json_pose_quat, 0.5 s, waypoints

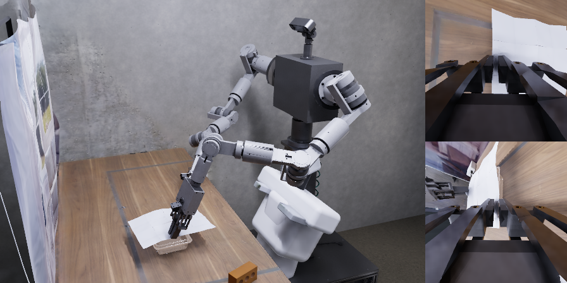R 610 204 102, 52 67 -53, 5 -65 -76, 8. L 716 434 113, 36 -13 -92, 9 -98 17, 8. Camera 1020 1681 923, -32 -88 -34, -94 34 0
{"right": {"position": [0.610, 0.204, 0.102], "rotation": [0.409, -0.871, 0.090, -0.258], "gripper": 0.008}, "left": {"position": [0.716, 0.434, 0.113], "rotation": [0.077, 0.979, 0.061, 0.178], "gripper": 0.008}}

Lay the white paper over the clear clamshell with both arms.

{"right": {"position": [0.611, 0.204, 0.101], "rotation": [0.409, -0.870, 0.090, -0.258], "gripper": 0.036}, "left": {"position": [0.716, 0.434, 0.111], "rotation": [0.078, 0.979, 0.061, 0.179], "gripper": 0.047}}
